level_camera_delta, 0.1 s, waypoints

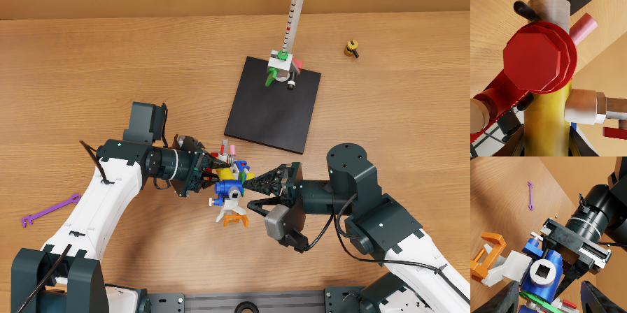R 31 687 161, -93 34 11, -21 -76 61, 45. L -24 767 227, 84 54 4, 35 -59 72, 28. Camera 928, 0 95 32, 100 0 0

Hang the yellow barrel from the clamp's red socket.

R501512500495502498499 L500500500500500500472
